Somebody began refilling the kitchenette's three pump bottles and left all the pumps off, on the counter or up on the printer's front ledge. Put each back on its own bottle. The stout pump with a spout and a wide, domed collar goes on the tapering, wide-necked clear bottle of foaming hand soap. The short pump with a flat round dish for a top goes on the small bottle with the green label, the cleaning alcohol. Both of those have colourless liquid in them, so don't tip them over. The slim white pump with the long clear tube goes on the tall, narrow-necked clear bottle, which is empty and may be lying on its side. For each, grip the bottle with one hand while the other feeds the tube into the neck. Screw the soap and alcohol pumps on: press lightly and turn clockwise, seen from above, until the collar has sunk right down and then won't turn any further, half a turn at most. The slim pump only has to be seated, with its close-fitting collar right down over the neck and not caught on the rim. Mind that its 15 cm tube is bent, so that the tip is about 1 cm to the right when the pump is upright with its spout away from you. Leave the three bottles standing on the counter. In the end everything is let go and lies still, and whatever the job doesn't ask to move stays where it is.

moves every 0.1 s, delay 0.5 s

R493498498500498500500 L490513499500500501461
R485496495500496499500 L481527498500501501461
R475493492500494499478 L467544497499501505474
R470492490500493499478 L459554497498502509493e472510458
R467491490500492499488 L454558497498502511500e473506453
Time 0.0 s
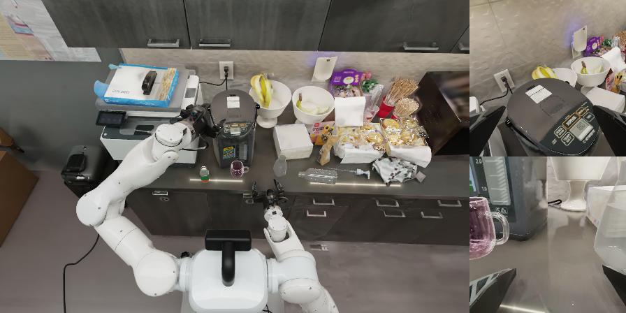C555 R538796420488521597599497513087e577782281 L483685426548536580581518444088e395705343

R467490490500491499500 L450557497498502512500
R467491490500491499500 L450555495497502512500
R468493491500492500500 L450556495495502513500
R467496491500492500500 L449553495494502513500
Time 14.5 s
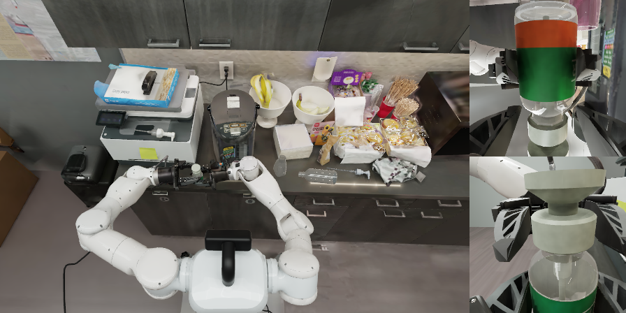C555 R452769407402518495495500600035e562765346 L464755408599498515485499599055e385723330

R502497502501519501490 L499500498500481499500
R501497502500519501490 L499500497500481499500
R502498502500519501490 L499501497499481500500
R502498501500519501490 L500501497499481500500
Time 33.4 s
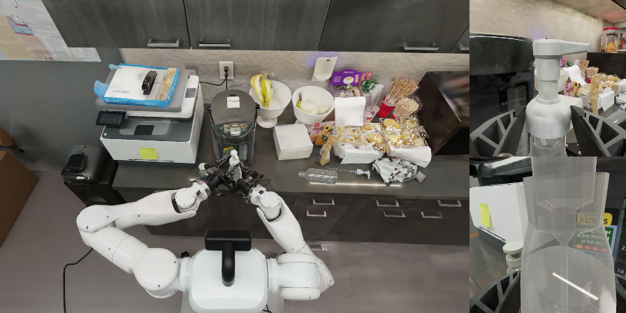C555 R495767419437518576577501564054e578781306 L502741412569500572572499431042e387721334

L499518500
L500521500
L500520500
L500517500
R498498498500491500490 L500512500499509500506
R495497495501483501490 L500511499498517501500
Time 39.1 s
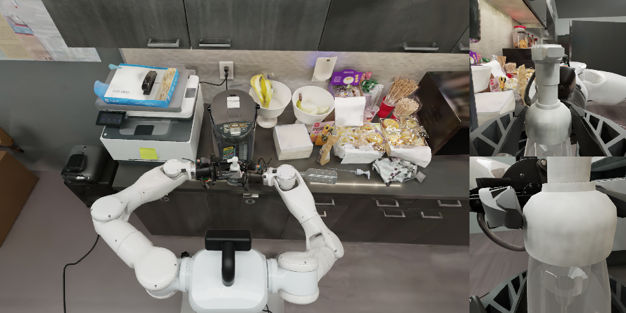C555 R491767411402517513513501599039e587766329 L503750410600500506506499400042e395723344

L501499499
L501499499
L501499499
L501499499
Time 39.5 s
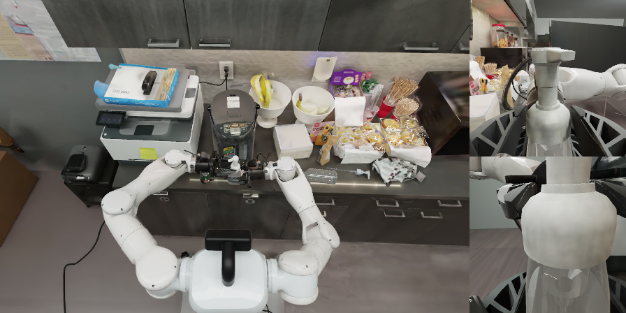C555 R491767411402517500500501600038e584763336 L503750411600500493493499400042e401724350

L501499499
L501499499
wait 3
L501499499500500500521
L501499499500500500521
L499501501500499500513
R499498498 L498502503
R499498499 L498502502
L498502501
L498502501
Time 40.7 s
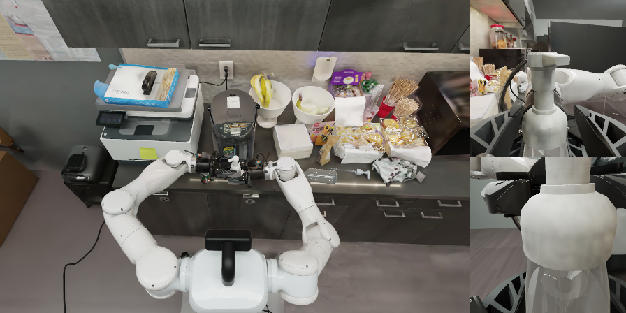C555 R491767411402518500501501600038e584763337 L504750410600499492492499400056e401724350

R498499500502500499490 L496505500
R495500501504499497490 L492508500
R496500504503508498490 L497505502500492500500
R498499507501516500490 L504501503500483500500
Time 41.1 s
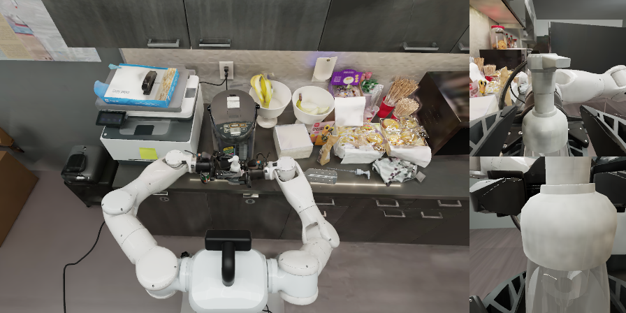C555 R491767411402518500500501600038e584763337 L504749410600499493493500400062e401724350

R502501504500519500490 L504498497500481500500
R502499504500519500490 L500498497500481500500
R502498503500519500490 L498498498500481500500
R502499504500519500490 L499498498500481499500
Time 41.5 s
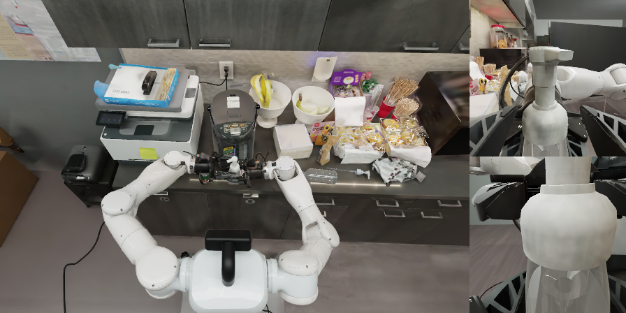C555 R490767412402520503503498600038e584763336 L503751411600499496496499400062e399725348

R501499501500511500490 L499498497500489499477
R499499498 L500500495500498500477
L499500500500500500486
hold
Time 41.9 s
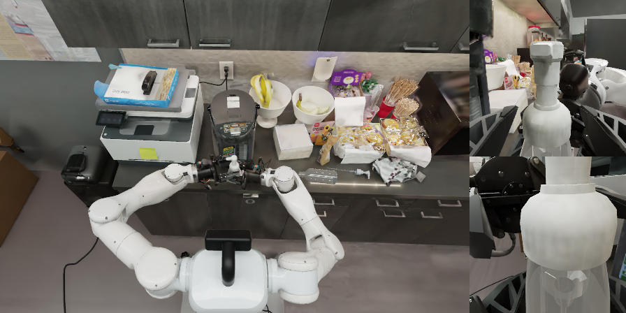C555 R490768415406520527527498596038e588767327 L504751412598500520520499402062e393723342

hold
hold
R499499497501492500490 L501501498500509500500
R498499494501483500490 L501502497500517500500
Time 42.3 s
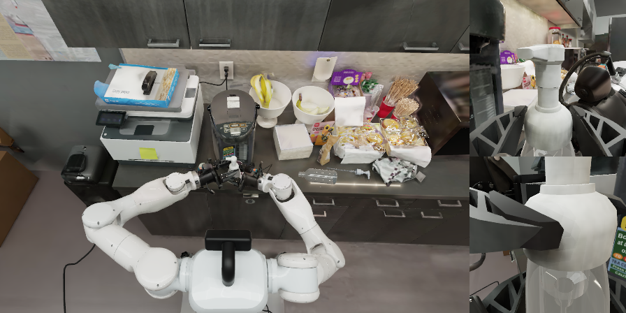C555 R491768416411520542542499591038e588771320 L503751412593499537537499407042e389723337

R500500495500480500490 L501501501501519500500
R500500495500481500490 L501500502501519500500
R499501495500481500490 L502500502500519500507
R499501494499480499490 L502500502500520501500
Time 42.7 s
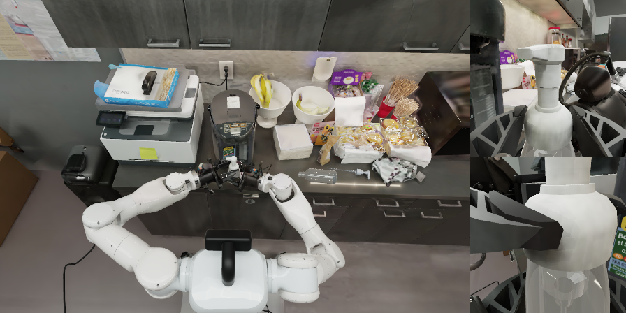C555 R490767415410520540540498592038e588770321 L503751411594499534534499406042e390723338

R500502498499489499490 L503500503500511500500
R501501502 L504499503
R500503499 L502500499
R500502499
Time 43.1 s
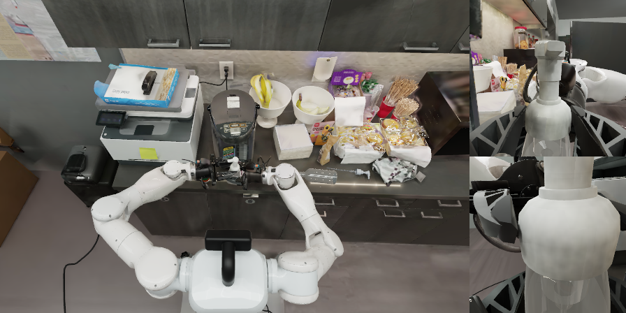C555 R490767413403519517517497598038e587766329 L503751410599499510510499400043e394724343

hold
R500502499
hold
hold
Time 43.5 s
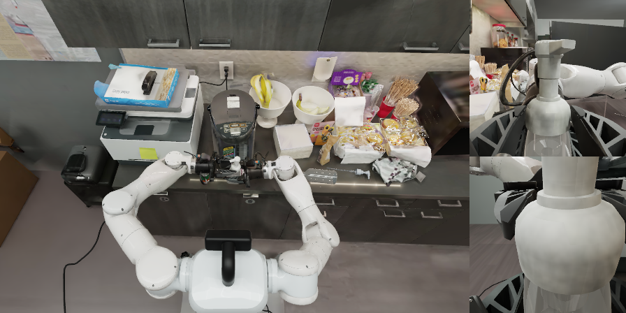C555 R490767411402520501500497600038e584762337 L503752411600499493493499400042e401725350

hold
hold
L501499500501500500523
L501499500501500500523
L499500502500500501514
L498501502
L499501502
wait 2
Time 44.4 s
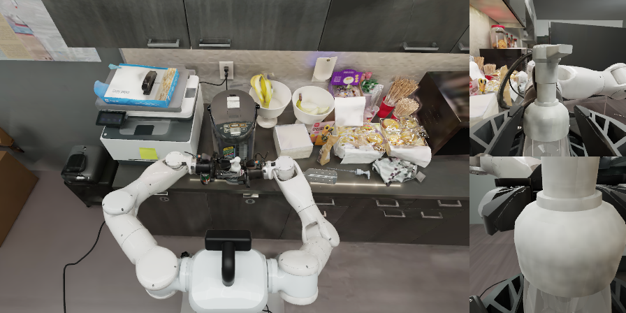C555 R490767411402520500500498600038e584762337 L504751410600499493493499400057e401725350

R512497502500506500490 L492501501
R524496503500512499490 L485501501
R538499507499518499490 L475501501
R544502511499521499490 L471502500
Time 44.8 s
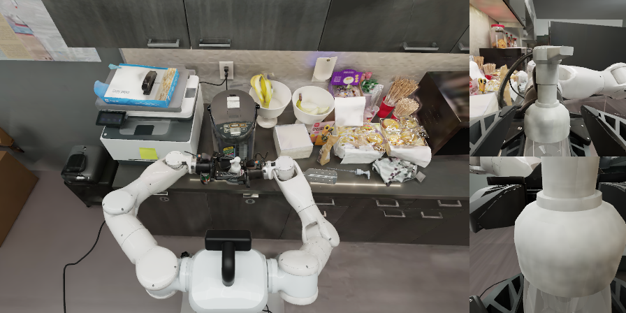C555 R490768411402520500500498600038e584762337 L504751410600499493493499400064e401725350

R545510517499523498490 L475503498500494502500
R542513521499524498490 L483504496500489504500
R539516524499524499490 L492504490501487506500
R538515526499523499490 L497503489501487506500
R537514528498523498490 L501502487500488505523
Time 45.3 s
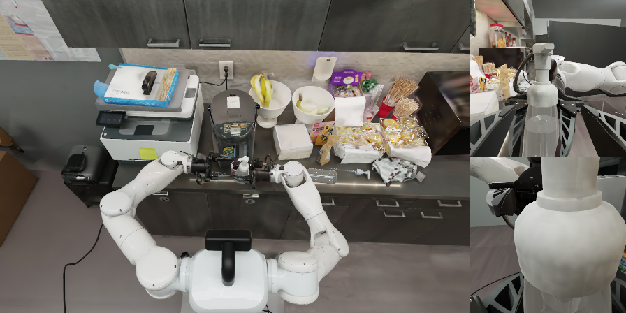C555 R499767413404521516516499599038e591763329 L499751410600500492492500400064e400725349

R537512531499523498490 L502503489500487504523
R534511533499523499490 L502503488500487504513
R533513534499524499490 L502504487499487504500
R528518530499522499490 L501504486499487503500
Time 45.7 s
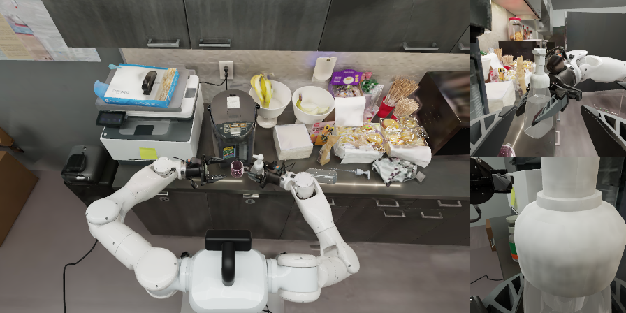C555 R519772424418524552553499585038e598765315 L493754409599506508508501400064e391722339

R523526524499520499490 L500504485499486502500
R513527515499514499490 L499505485498486501500
R505525506499507500490 L500507484497486500500
R502518502 L500506487497489500500
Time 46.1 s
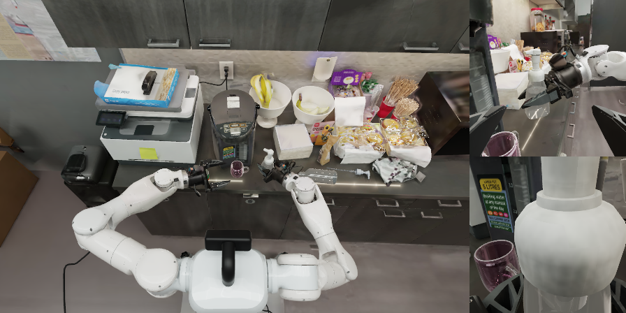C555 R535778438441527576579499562038e595769311 L494755406595513527527502404086e384720330

R501515501 L501505488497493500500
R499508500 L500502494498497500500
R498506499 L500502496
R499506499
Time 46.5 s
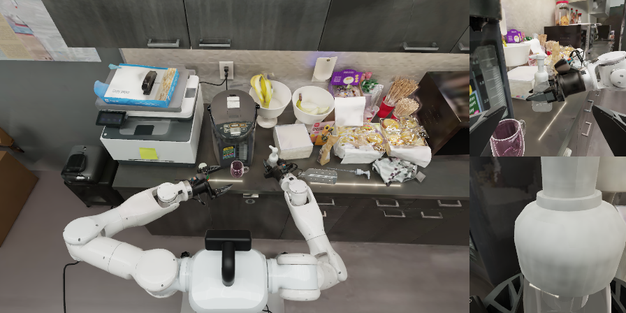C555 R543786446461529588591498541038e589774311 L493757401587516547547502412086e381720322

R499506499
R499506499
R499505498
R499505498
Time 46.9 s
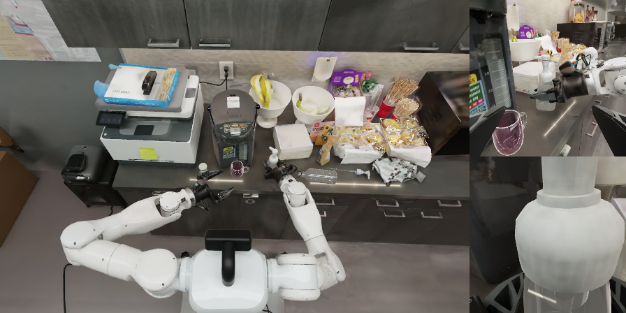C555 R544790447463528589592499539038e588775311 L494758398583517553554500416086e380720319

R499505499
R499505499
R499505498
R499505498
R499505498
R499505498
R499505498
R499505498
R499505498499500500532
R499505498499500500532
R500500500500500500523
R501495502501500500505
R501495502
R501496501
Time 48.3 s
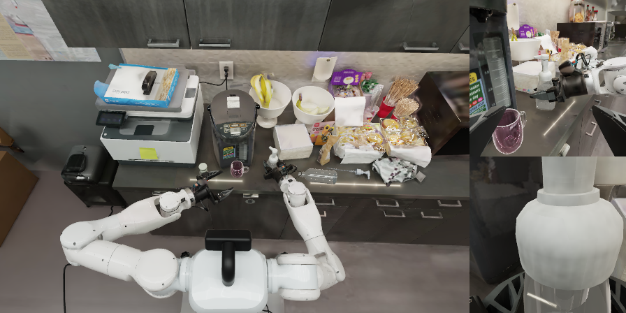C555 R544790447463528588592498539042e588775311 L493758398583517553554500416086e380720319

R501497501
R504498491
R508498481
R513501471
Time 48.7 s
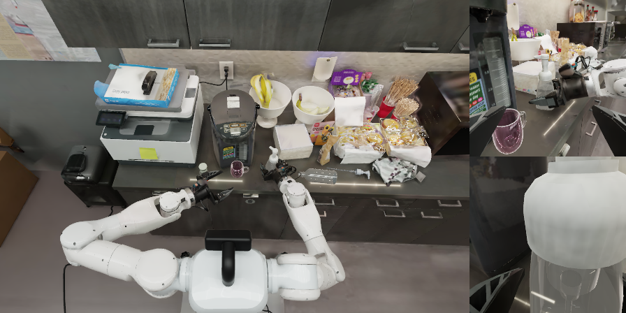C555 R543792447463530588592499540069e588775310 L493758398583517553554500416086e380720319

R515501466
R517501463
R516501462
R516502463496496491509
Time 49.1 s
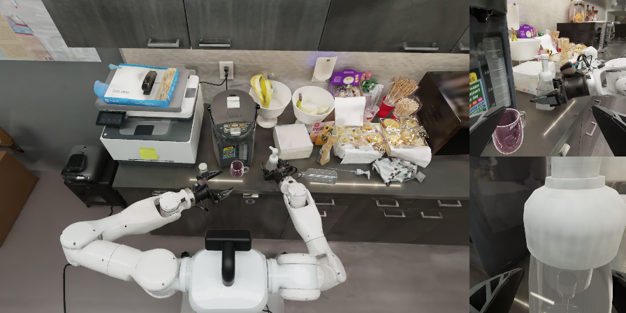C555 R545791445462529588592499540069e589774308 L493758398583517553554500416086e380720319

R516502464493492483509
R516498465492489479506
R515500464491488478500
R516499464492488478500
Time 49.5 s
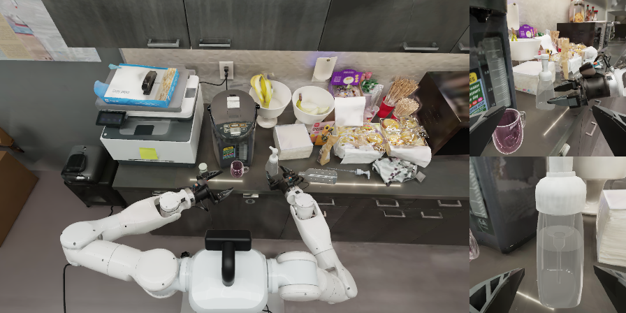C555 R550791431462529588592499540069e595771296 L493758398583517553554500416086e380720319

R517499464492489478500
R519500463491489478500
R519498463491489478500
R524493474491490477500
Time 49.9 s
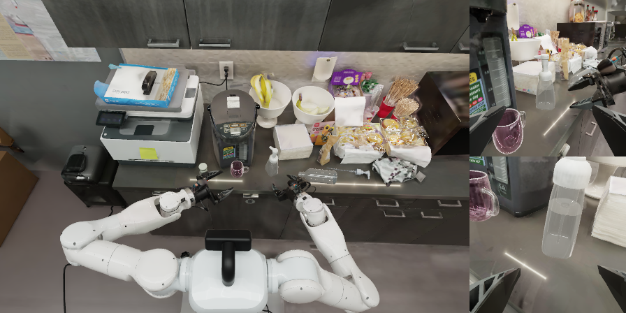C555 R556792418461544581586485549078e605760288 L493758398583517553554500416086e380720319

R527488487491490478500
R532486508492491478500
R537488522492492477500
R537484531491492476500
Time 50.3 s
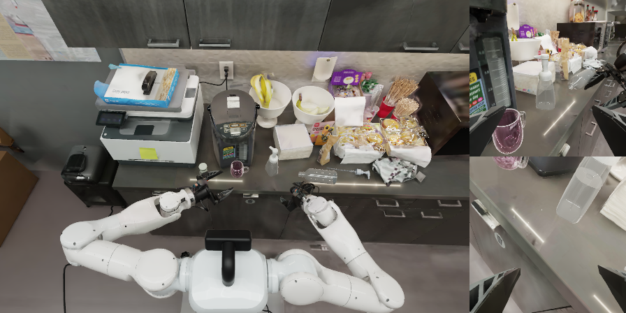C555 R564791404466565568569468565078e615741285 L493758398583517553554500416086e380720319

R534480533490493477500
R533477536490493477500
R532477537489494477500
R525487529492496482500
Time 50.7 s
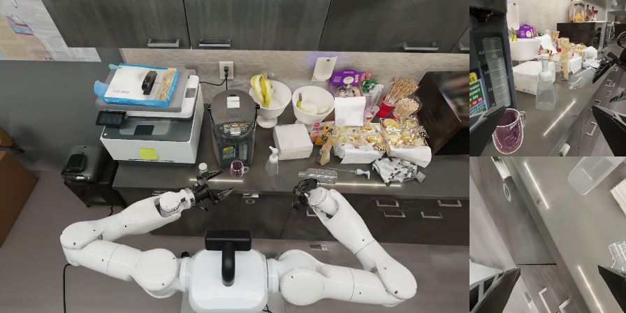C555 R576787399484584552543459580078e619723293 L493758398583517553554500416086e380720319

R518498522495497487500
R510506508496499494500
R504503502
R502502499
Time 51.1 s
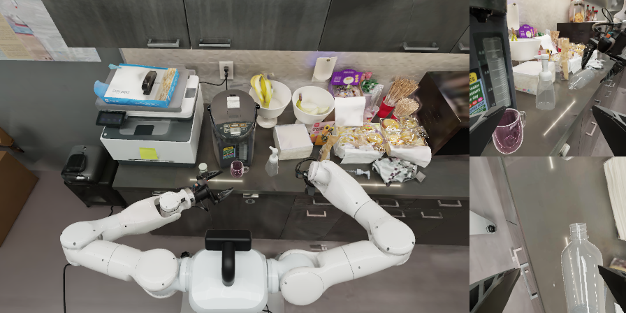C555 R589779412508592538519461590078e614698315 L493758398583517553554500416086e380720319

hold
hold
hold
hold
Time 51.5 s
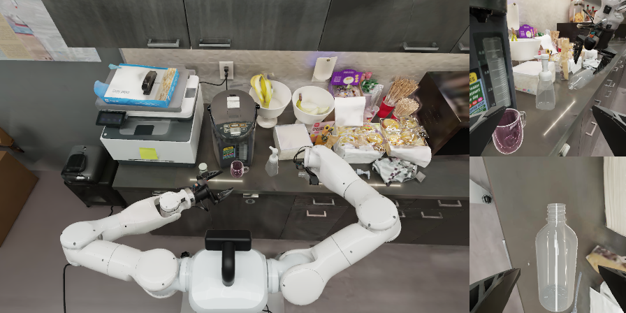C555 R595777419520592532510465593078e606689327 L493758398583517553554500416086e380720319

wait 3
R503514506500501500500
R506527512500502500500
R505522508
R504518507
R504520510
R506525509
R506525509
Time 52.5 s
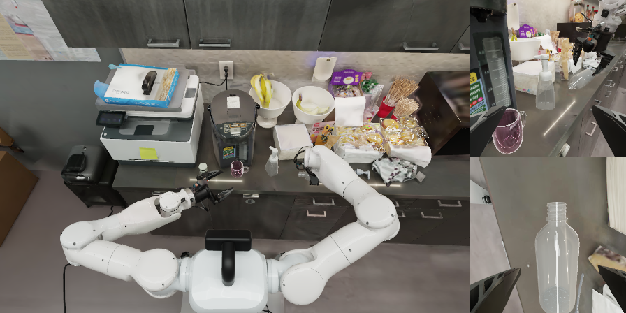C555 R596781420521593531511466593078e606690329 L493758398583517553554500416086e380720319

R504518508
R503512505
R500504504501501500460
R499501502501501500460
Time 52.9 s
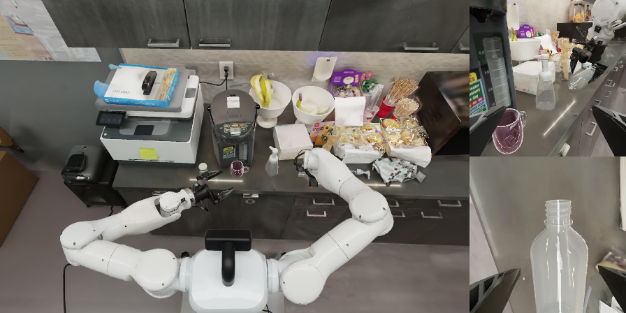C555 R598790423521593531512466593078e604694333 L493758398583517553554500416086e380720319

R499499502501500500473
R499499501500500500476
R499499501500500500476
R499499501500500500476
